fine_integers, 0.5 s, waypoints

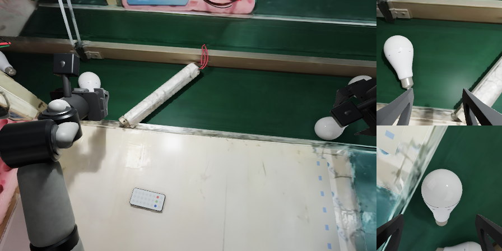R 506 -404 88, 0 1 -100, 90 43 0, 81. L 523 250 125, 74 2 -68, 2 -100 0, 55. Camera 265 -15 564, 39 4 -92, 6 -100 -2
50571,-40428,8816,-16726,-26518,-81,8073,52274,24992,12536,-28678,-267,-12601,5469

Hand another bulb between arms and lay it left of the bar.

50754,-39958,8770,-16547,-26638,-50,8267,52269,24993,12547,-28680,-269,-12589,5504
